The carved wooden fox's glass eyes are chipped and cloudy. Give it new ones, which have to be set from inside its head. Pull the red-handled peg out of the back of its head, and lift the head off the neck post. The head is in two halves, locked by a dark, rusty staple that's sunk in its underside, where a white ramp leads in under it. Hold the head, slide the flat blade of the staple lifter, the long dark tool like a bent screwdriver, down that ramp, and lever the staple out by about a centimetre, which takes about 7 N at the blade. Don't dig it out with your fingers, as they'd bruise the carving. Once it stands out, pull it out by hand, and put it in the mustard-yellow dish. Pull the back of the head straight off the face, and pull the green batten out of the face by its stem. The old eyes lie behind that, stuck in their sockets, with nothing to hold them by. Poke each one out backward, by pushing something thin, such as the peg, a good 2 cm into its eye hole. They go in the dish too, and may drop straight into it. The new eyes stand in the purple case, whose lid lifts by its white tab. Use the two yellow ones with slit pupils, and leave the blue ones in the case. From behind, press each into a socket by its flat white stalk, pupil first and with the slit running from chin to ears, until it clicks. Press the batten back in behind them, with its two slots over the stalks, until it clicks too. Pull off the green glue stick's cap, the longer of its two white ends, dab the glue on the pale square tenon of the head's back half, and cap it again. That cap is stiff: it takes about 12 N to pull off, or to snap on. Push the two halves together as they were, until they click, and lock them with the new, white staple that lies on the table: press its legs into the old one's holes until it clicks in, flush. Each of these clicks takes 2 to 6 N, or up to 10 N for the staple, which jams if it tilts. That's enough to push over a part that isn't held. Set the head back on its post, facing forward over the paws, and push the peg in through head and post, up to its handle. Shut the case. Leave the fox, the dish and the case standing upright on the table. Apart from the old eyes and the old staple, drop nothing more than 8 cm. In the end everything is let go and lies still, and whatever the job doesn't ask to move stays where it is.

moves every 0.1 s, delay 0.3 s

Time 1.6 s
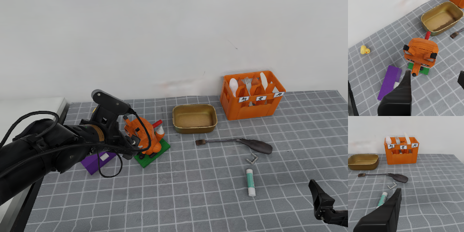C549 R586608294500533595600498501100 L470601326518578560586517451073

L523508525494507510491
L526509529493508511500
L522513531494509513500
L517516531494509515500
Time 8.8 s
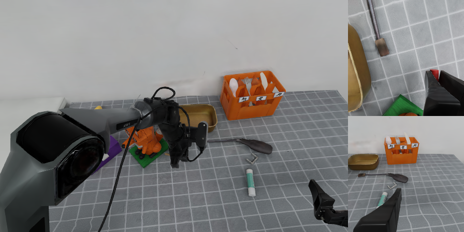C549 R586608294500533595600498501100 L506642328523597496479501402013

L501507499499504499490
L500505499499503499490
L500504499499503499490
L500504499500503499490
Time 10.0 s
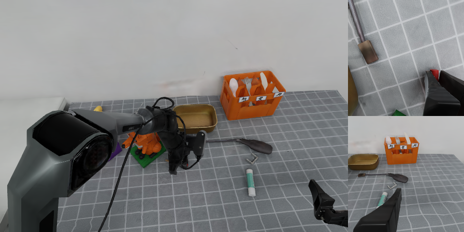C549 R586608294500533595600498501100 L506649326525597493473500404013

L500501500499500500522
L500501500499500500522
L500501500499500500515
L501496501
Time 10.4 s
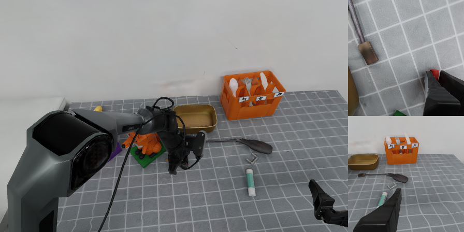C549 R586608294500533595600498501100 L506649326525597493472500404016

L501496501
L501496501
L501496501
L501487502
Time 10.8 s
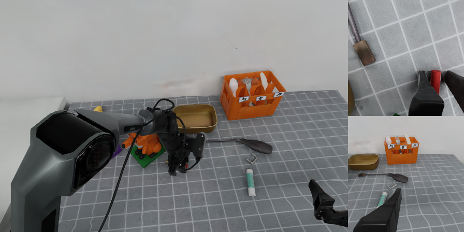C549 R586608294500533595600498501100 L506651326524597492472499404033

L501478501
R494500505495495497500 L499469502501499499500
R488499509491490493500 L497464502
R483497514488486490500 L494464504502496498506
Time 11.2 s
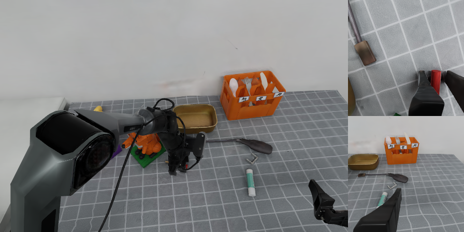C549 R586608294500533595600498501100 L506650326525597492472500404033

R482493518489484489500 L491464505502493497506
R481494521489484488500 L489466506502491496513
R481496522489484488500 L487468505502489495510
R480498524489484488500 L487470503502488494514
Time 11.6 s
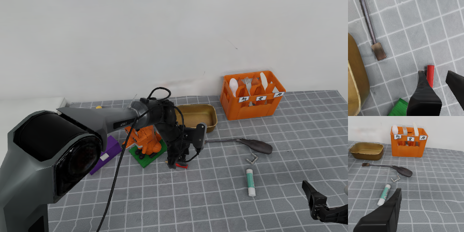C549 R582610296493545589599492512100 L506639328527596495474502403037

R480500525490483488500 L487471502502488493510
R479503527490483488493 L488472503502487493514
R478505527490482487493 L488473503503487493510
R477507528489483489487 L487474503504487493514
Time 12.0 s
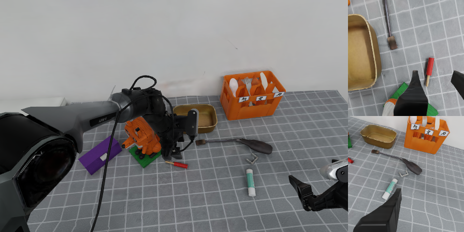C549 R576610302484559579594485531100 L502629330533594502485507401056

R476509529489483489490 L486475503504487492510
R476513529488483489486 L484475503504487492514
R476516528488483488490 L481475503504486493510
R476517527487483488486 L476474504505486494514
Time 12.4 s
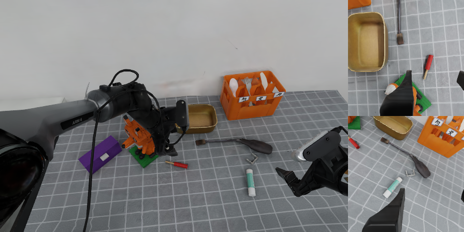C549 R570612310479572566583478551087 L498621331539592509499510401074

R477518527487483488490 L471474505506485494510
R478518528488483488486 L466475505506484495508
R479518527489483488490 L463476505506484495500
R486514519492487491495 L473482504504488496500
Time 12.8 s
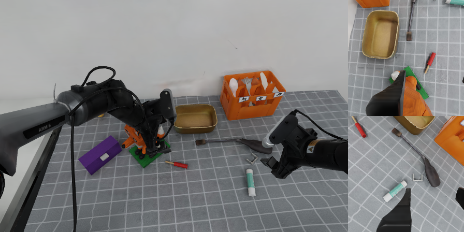C549 R562618319477583550570478568068 L492613332544588519514514402093

R485514519492486491490 L472485502504487497500
R483516523490484490491 L467485501504486497500
R487512517492488492495 L474488501503489498500
R486513518492487492490 L475490500503489497500
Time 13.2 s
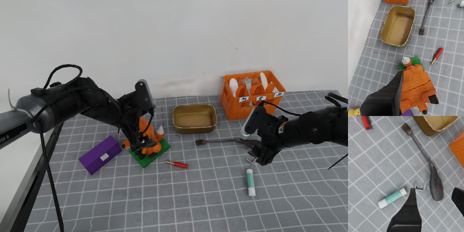C549 R556623327479591536556480581055 L481606334544584531530519406099

R484515521491485491490 L473492499502487496500
R480519526489481489493 L473497497500486495500
R479521526488480489500 L475501498498486494500
R481523522489480489500 L483508498496487493500
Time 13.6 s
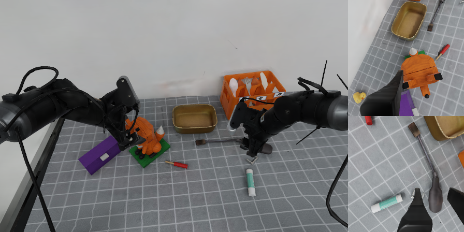C549 R551628334482595525542484589041 L472603334542582538542520411099

R484522517490482490500 L489512498495489493500
R488519512492486492500 L494511498495491494500
R492517508493489493500 L499513501495493495500
R495515505495491495500 L502516502495494495500
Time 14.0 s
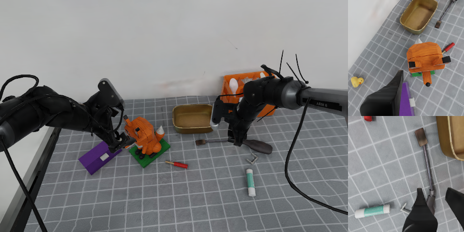C549 R544635344488599511522492597037 L465604333541581542555515418099

R497514504495493496500 L503516503495495496500
R498512503496494496500 L504514503496496497500
R499510502497495497500 L503512502497497498500
R499509501498495497500 L503511502498497498500
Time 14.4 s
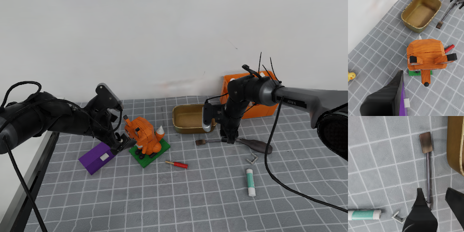C549 R541640347493600503511498599037 L465608333542581540561507421099

R499508502498495497500 L504511501498498498500
R498508502497496497500 L504511501498498498500
R499507502497496497500 L504509501498499498500
R500505500498497498500 L503506500
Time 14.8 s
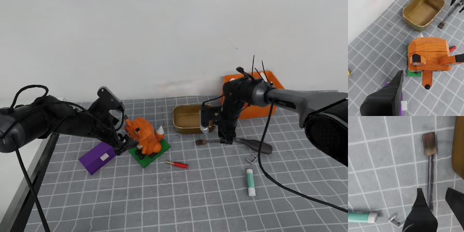C549 R540644348494600500506500600037 L465611334543581540565503424099

R501503499499498498500 L503504499
L502503499
L502503499
L502503499
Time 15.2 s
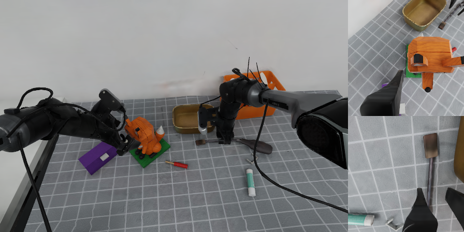C549 R539645349496600498504502600037 L466613335544581539566500425099

L502503499
L501502499
hold
hold
hold
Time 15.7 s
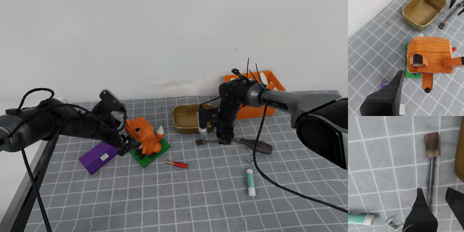C549 R539646349497600498503502600037 L467614335544581539566500425099

R501501503500499500500 L505508505
R502503505 L510515510
R503504505500498500500 L511517512
R503504505 L509514512
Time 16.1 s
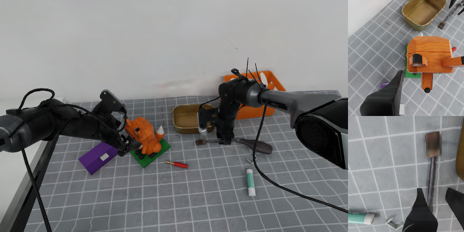C549 R540646349497600498503502600037 L467614335544581539566500425099

R504504505 L507510511
R504502504 L505504508
R504505503501500500490 L502499507
R503507502501500500490 L501496505
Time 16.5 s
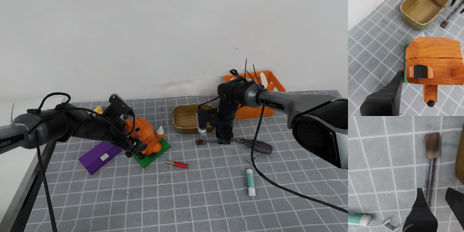C549 R539647350497600498500502600037 L470621337544582537566499425099

R503509502501500500495 L500496505
R503511501 L500496504
R503512501 L500496504
R503511501 L500497503
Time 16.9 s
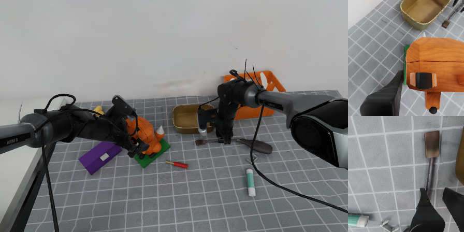C549 R540648350498600498500502600028 L471622338544582537566499425099

R503508501 L500498502
R503505500
R504504500
R503503500
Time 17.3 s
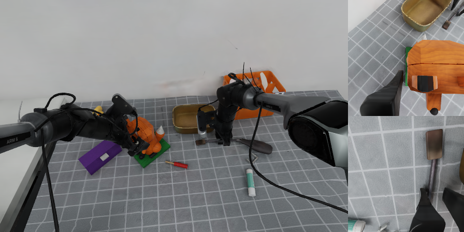C549 R540651350498600498500502600027 L471621339544581538566500425099

R503503500500500501473 L500499500500500500460
R503502501500500501473 L500499500500500500460
R503502501500500500488 L500500500500500500460
R502501500500500500495 L500500500500501500460
